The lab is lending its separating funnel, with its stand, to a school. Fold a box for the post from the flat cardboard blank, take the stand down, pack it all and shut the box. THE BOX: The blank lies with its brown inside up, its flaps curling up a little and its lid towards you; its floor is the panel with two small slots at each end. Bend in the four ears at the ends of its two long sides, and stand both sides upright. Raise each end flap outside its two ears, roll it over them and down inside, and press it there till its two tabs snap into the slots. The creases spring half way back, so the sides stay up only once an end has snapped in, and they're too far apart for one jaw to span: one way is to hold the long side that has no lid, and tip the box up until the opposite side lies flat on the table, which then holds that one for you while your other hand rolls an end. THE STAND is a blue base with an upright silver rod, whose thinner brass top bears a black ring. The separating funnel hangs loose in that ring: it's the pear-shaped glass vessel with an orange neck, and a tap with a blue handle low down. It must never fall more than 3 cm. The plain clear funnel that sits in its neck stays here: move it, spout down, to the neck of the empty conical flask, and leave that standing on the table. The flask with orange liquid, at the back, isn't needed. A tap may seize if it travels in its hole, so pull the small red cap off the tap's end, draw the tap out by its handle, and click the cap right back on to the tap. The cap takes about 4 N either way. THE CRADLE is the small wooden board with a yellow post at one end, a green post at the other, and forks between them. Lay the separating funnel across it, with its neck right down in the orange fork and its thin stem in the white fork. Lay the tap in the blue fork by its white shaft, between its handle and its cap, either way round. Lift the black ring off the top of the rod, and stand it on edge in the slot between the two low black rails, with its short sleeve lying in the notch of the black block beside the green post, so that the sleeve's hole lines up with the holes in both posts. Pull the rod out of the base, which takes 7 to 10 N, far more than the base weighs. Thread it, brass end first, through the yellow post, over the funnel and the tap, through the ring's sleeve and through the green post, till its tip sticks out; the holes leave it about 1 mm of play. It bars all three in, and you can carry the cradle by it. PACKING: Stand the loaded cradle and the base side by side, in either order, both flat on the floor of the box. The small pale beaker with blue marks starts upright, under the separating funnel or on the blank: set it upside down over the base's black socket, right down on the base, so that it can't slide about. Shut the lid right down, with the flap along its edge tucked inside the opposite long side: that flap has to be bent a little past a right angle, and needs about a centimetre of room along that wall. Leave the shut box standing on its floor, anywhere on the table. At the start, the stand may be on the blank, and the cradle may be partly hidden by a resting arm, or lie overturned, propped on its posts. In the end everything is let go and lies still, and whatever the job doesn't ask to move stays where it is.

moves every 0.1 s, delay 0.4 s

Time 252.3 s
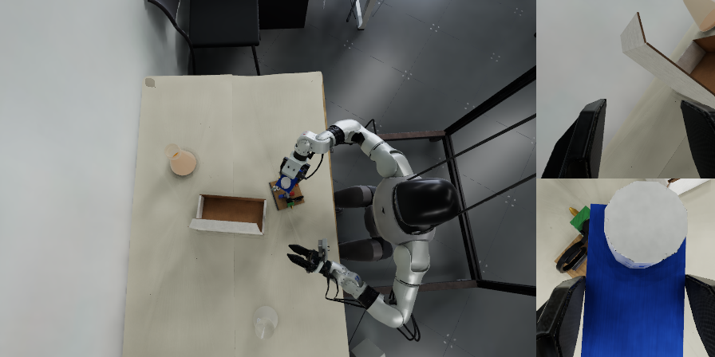C576 R518762311473583451414501550060e568733347 L515747248409491540518579559043e593742202

L487503508520493493500
L487503508520493493500
L488503509521493493500
L488502509521493493500
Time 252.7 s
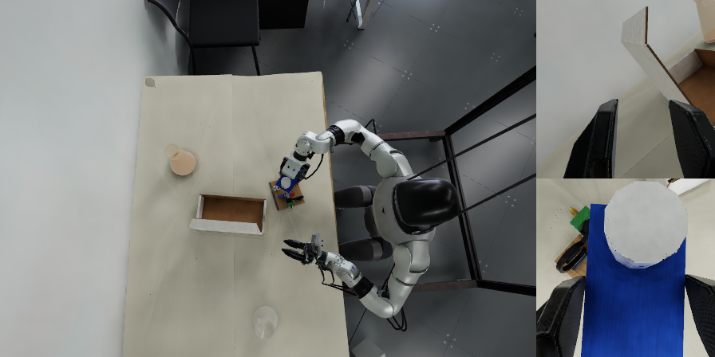C576 R518762311473583451414501550060e568733347 L511749252406491532520562576031e590749207

L488502509521493493500
L488502508519494494500
L490502507517495495500
L492501506514496496500e496509521
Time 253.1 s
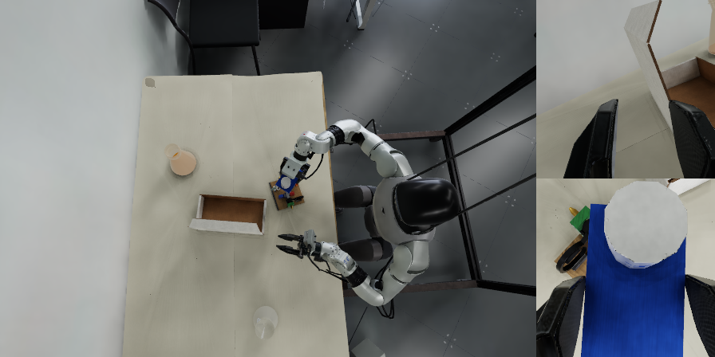C576 R518762311473583451414501550060e568733347 L507750255403493522518539590031e586755214

L495499505509497499500e498507515
L496498504507497499500
L496500504507497498500
L495498507510498498500
